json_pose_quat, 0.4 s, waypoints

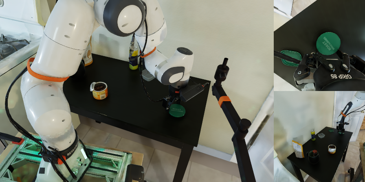R 402 -388 17, 0 1 -100, -77 64 1, 81. Camera -369 -355 792, 73 15 -66, 21 -98 1
{"arm": {"position": [0.402, -0.388, 0.017], "rotation": [0.002, -0.424, 0.906, 0.004], "gripper": 0.081}}

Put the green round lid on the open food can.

{"arm": {"position": [0.416, -0.208, 0.073], "rotation": [-0.001, -0.417, 0.909, 0.001], "gripper": 0.041}}
